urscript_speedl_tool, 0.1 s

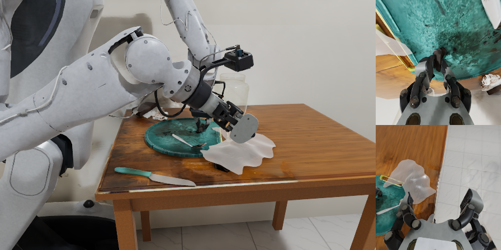R 117 202 496, 78 59 20, 25 0 -97, 121. L 53 343 827, 0 100 0, -98 0 20, 15. Camera 364, 0 38 92, 100 0 0

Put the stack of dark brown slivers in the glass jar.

speedl(in_tool([0.000, 0.000, 0.000, 0.00, 0.00, 0.00]), a=5) # right
rq_move(0) # right
speedl(in_tool([-0.001, -0.006, -0.022, 0.00, 0.00, 0.00]), a=5) # left
rq_move(232) # left
